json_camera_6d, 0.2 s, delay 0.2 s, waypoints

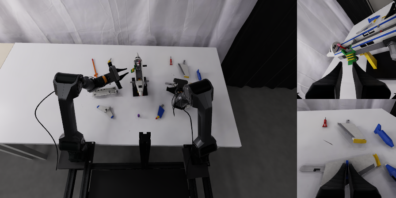R 203 -84 1083, 18 -50 85, 98 18 -10, 5. L -139 -165 1017, 80 -42 43, 35 91 22, 19. Camera 918, 2 -49 -87
{"right": {"position": [0.203, -0.084, 1.083], "rotation": [0.108, -0.848, -0.519, 0.978, 0.185, -0.098], "gripper": 0.005}, "left": {"position": [-0.139, -0.165, 1.017], "rotation": [0.486, 0.026, -0.874, 0.355, 0.908, 0.224], "gripper": 0.019}}

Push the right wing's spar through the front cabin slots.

{"right": {"position": [0.202, -0.094, 1.066], "rotation": [0.117, -0.843, -0.526, 0.977, 0.193, -0.092], "gripper": 0.000}, "left": {"position": [-0.132, -0.168, 0.998], "rotation": [0.571, 0.106, -0.814, 0.281, 0.906, 0.315], "gripper": 0.019}}
